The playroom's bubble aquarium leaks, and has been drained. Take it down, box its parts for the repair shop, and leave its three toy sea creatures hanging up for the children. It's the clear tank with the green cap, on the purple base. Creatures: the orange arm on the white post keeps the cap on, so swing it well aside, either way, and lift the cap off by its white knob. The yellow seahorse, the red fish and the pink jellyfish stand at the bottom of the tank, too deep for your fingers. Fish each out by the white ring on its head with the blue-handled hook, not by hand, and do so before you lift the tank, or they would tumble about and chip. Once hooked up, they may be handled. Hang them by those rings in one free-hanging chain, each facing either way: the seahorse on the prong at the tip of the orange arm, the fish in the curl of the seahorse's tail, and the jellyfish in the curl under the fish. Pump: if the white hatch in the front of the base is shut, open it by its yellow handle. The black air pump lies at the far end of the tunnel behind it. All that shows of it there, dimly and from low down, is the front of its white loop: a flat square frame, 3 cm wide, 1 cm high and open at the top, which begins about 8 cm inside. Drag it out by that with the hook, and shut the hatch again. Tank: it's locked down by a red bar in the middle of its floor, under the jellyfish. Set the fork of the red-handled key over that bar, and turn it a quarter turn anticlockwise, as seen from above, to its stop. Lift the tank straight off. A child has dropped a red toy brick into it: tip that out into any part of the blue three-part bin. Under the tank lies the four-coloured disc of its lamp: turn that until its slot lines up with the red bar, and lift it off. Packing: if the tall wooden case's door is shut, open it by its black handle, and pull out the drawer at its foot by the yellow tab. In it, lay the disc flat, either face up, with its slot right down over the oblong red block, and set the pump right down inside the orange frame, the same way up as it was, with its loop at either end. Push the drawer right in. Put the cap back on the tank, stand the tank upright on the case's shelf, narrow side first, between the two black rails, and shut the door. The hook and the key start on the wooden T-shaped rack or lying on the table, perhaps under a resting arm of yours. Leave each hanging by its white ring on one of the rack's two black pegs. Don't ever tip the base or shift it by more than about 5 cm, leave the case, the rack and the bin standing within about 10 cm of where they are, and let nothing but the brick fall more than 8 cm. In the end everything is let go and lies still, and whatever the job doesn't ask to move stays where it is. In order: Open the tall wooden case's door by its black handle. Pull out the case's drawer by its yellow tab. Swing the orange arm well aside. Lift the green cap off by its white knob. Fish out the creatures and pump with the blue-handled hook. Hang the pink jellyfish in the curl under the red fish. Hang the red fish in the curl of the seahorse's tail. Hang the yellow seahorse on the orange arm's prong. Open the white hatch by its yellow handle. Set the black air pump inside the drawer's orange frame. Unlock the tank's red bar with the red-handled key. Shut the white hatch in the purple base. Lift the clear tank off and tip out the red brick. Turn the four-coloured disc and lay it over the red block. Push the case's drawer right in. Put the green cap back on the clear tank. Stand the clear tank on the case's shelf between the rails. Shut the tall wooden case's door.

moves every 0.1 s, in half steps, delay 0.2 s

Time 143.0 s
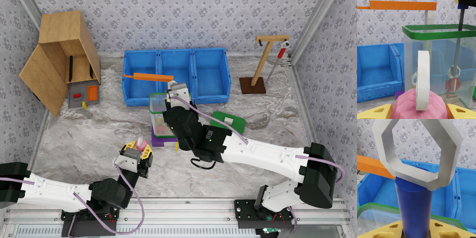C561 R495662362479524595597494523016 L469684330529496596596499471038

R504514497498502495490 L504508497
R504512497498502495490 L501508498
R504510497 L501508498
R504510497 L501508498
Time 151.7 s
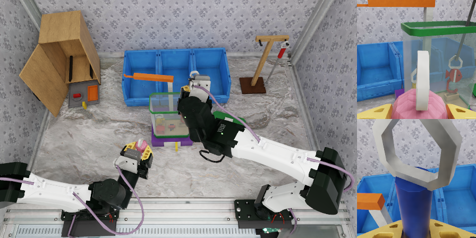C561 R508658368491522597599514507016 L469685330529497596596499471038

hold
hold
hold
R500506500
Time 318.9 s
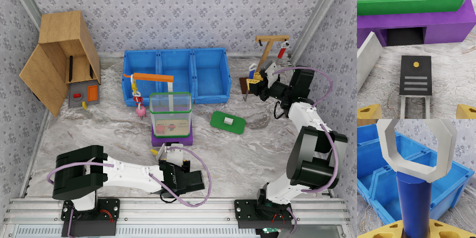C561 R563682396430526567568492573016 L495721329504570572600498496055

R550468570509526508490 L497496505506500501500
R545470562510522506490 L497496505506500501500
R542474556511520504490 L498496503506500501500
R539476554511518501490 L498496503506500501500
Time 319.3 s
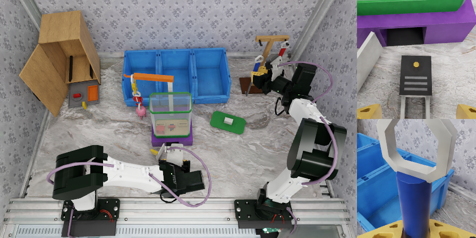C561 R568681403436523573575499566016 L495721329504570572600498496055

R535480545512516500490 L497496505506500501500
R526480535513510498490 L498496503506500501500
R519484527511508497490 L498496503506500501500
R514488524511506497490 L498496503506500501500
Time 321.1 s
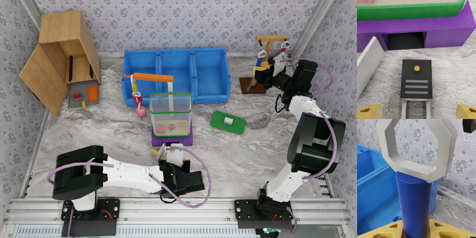C561 R570680408438520576578500563016 L495720329504568573600499496055

R504496505 L497504498
R504496505 L498504499
R504496505
R504496505
R504496505
R504496505
R503498502
hold
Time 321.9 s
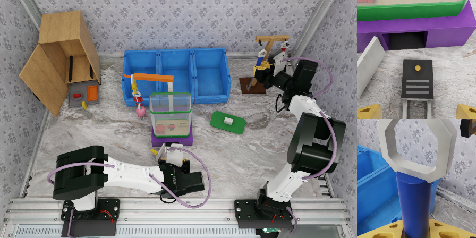C561 R571679409439520576578499563016 L495721329504568574600499496055

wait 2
L507520513498504499500
L511538525497508496500
L510548531497508498500
L511546534495506497500
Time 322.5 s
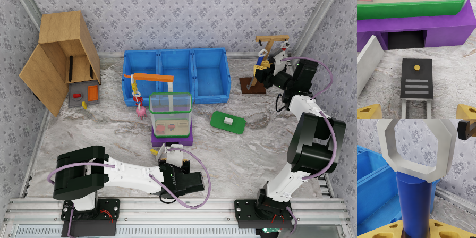C561 R571679409439520577578499563016 L495722330505567574600499495055

L516536529494506494500
L519530524495506493500
L516522516496506495500
L511520513495504497500
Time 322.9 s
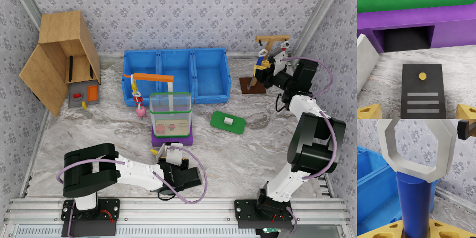C561 R571679409439520577578499562016 L494730334505567574600501493055

L508518511495502497500
L500518512494502499500
L500518509494502499500
L505504507497500498500
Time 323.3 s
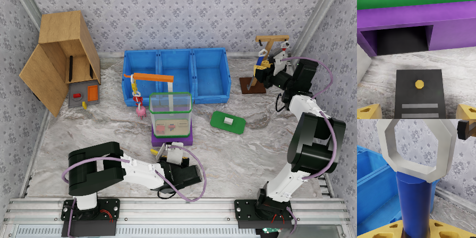C561 R571679409439520577578499562016 L495733337505567574600500493055

L511492504
L513490505
L513490505
L513490505
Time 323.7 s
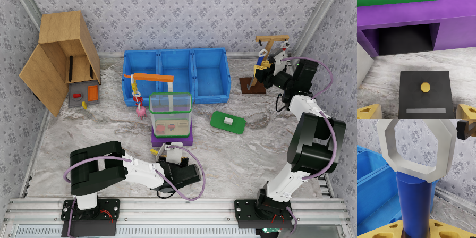C561 R571679409439520577578499562016 L494734337505567574600501493055

L513490505
L513490505
L511492504
L506496501
hold
L500500500500500500494
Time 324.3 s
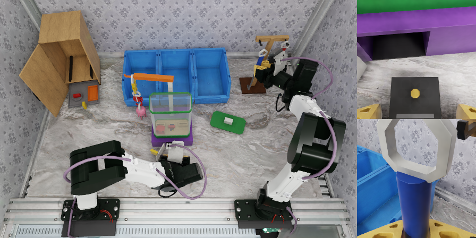C561 R571679409439520577578499562016 L496732338506567574600499493055

L500498500500500500494
L500498500500500500488
L500498500500500500488
L500498500500500500488
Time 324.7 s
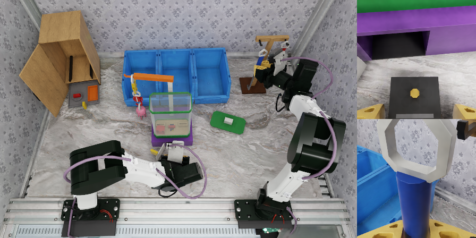C561 R571679409439520577578499562016 L496732338506567574600499493048

L500498500500500500488
L500498500500500500488
L500498500500500500488
L500498500500500500494
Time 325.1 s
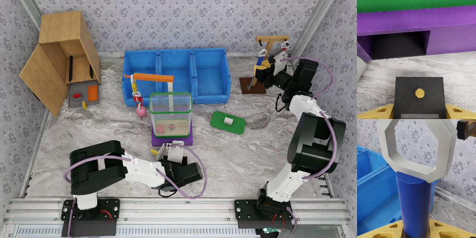C561 R571679409439520577578499562016 L496732338506568574600499493034

L500498500500500500494
L500498500500500500494
L500498500500500500504
hold
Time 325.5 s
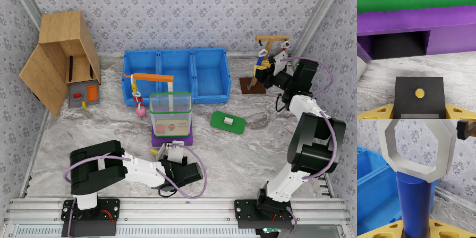C561 R571679409439520577578499562016 L496732338506568574600499493034

hold
R500496512 L491474488500500504500
R501494526502502501490 L479448477499498511500
R501494531 L476442473499498513500
R502494533 L474422476502498505500
R496492532 L471416479
R496490532 L464408482
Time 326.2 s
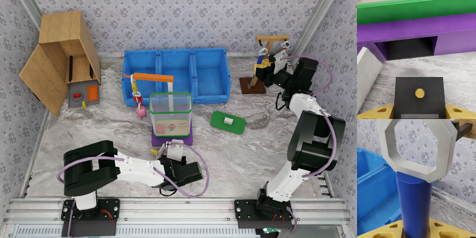C561 R572680411440520577579499562016 L494727336502569572600504493034

R494490531 L461404487503496502500
R492494530500500504490 L459406491503494502500
R490496531 L451410493503494504500
R488494525 L460438494503494504500
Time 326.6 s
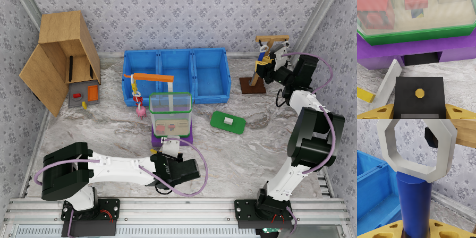C561 R573679415441520578579497561016 L490714334502569572600504494034

R487494515 L458438497503494504500
R488494505 L455434498503494504500
R488496500501496503490 L453418499502494501500
R488496500 L451404498501494498500
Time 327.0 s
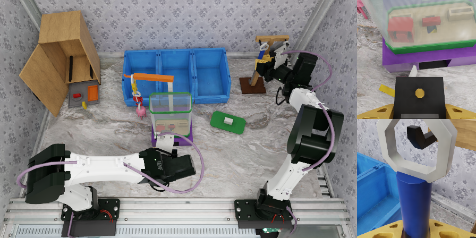C561 R574680417441520578580498560016 L485704333500570571600506494034

R488496500 L447406500500494500500
R488496500 L445414499498494503500
R488496500 L446420497497498505500
R488496500 L449418497497500505500
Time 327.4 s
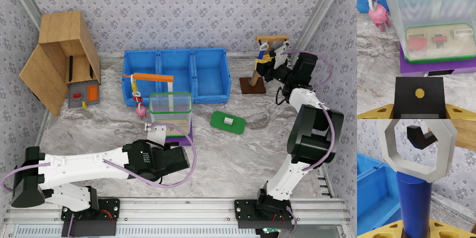C561 R574680417441520578580498560016 L480689333500570572600504496034

R488498500 L454424497497504505500
R488498500 L454422504496508503500
R491500500 L455424511495510502500
R494500499 L463436513496512500500
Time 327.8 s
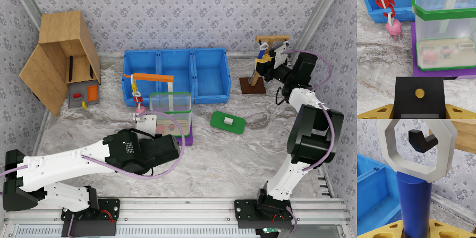C561 R573679417441519578580498561016 L474676334500570571600503497034

R496500500 L466442527501512494500
R496500500 L469452540505510491500
R496500500 L471450552510508487500
R496500500 L476466560511508485500
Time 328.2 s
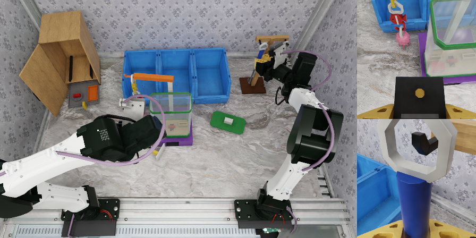C561 R573679417441519578579499561016 L467666338502571570600502496034

R496500500 L478484563512508486500
R496500500 L474504566513508489500
R496502500 L488514553510510494500
L491516557511510492500
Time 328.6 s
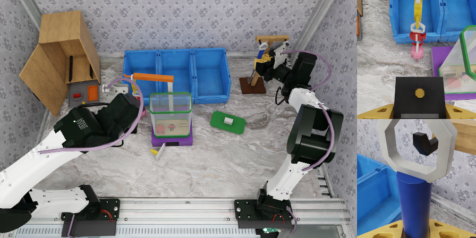C561 R573679417440519578579499561016 L457662346501570572600500499034

L492514564515508490500
L478520572515504490500
L493506558518508489500
L498506561518510489500
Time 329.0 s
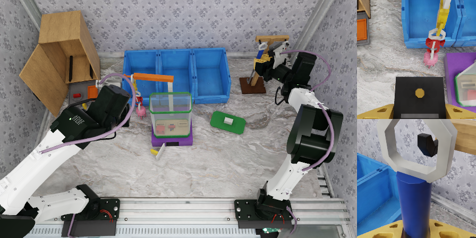C561 R572679417440519577579499562016 L449668354498570571600502502034

L495512566519508490500
L483522575518506492500
L490514563517506491500
L495516566517508491500
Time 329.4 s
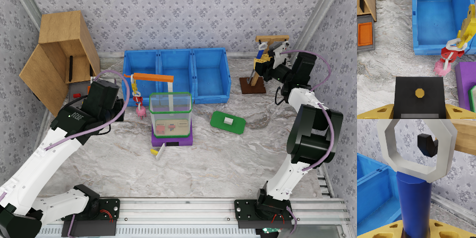C561 R572679417440519577579499562016 L441674362496569572600501504034

L494522572516508493500
L480534581515504494500
L490524568515506494500
L490520568517508494500
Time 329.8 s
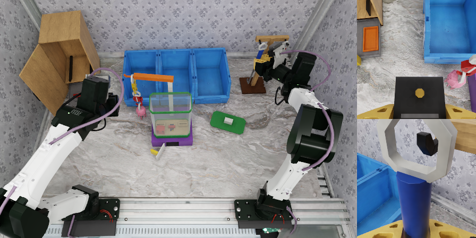C561 R572679417440519577579499562016 L435680370494569572600501507034

L487518573520508493500
L476526580519504495500
L487520564518506496500
L489518565518506496500
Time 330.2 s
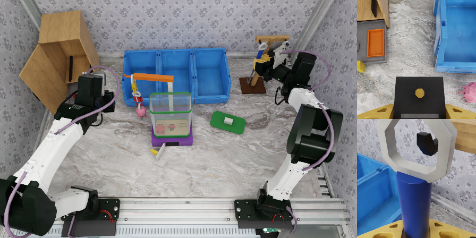C561 R572679417440519577579499562016 L430685376493569572600501508034

L483516571519506495500
L470526582519504495500
L483520564516504495500
L486512566520506497500
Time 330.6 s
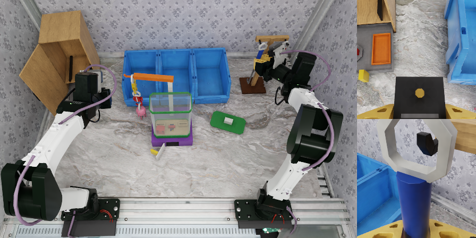C561 R572679417440519577579499562016 L424691383491569572599502510034

L482508573523506497500
L470516586523504497500
L461518590520504497500
L464506597524504498500
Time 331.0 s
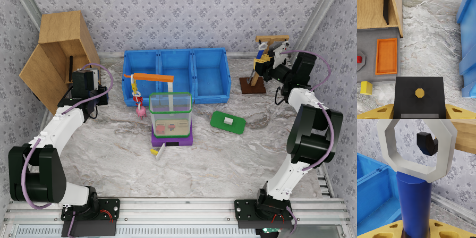C561 R572679417440519577579499562016 L419698390490569572599501512034

L467490603529506498500
L468488606531506499500
L466496600528504500500
L464506597525504500500
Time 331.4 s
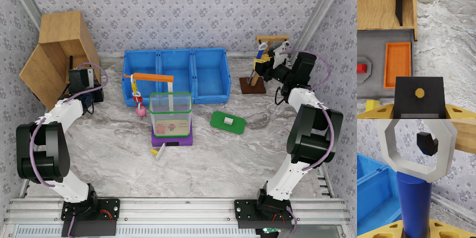C561 R572679417440519577579499562016 L410707400488570570599501515034

L478494575523506499500
L478496575523506499500
L474498579525504500500
L468504590525502500500
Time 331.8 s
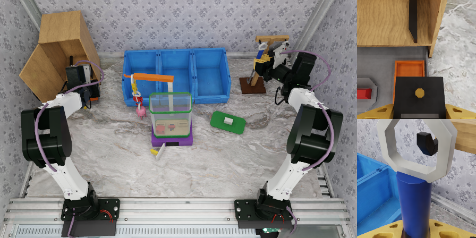C561 R572679417440519577579499562016 L404713408487570571599501517034

L475522569521504500500
L490524547519506499500
L500518537519506499500
L507514529517506498500
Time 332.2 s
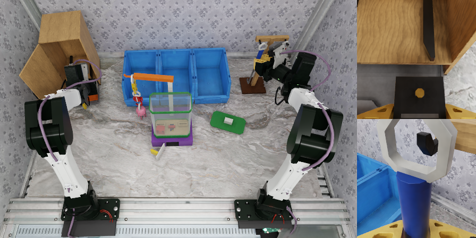C561 R572679417440519577579499562016 L398720415485569571598501519034

L508514523514506499500
L509516517513506498500
L509518512511506497500
L511520509508506498500
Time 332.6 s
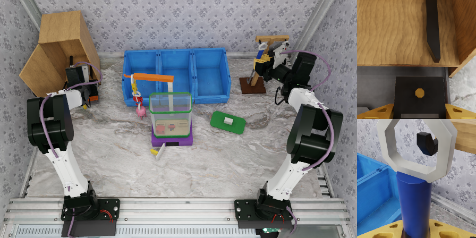C561 R572679417440519577579499562016 L398723417485568572598501519034

L510524506508506498500
L510522506508506498500
L512516507508504498500
L511506509508502498500
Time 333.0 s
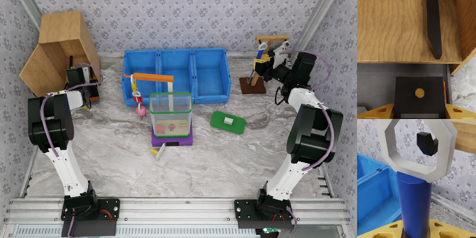C561 R572679417440519577579499562016 L398725417485568572598501519034

L512502511510502499500
L512502511510502499500
L509502512510502499500
L508502511510502499500
L509502512510502499500
L509502512510502499500
L509502512510502499500
L508502511510502499500
L508502511510502499500
L508502511508502498500
L507504508508502498500
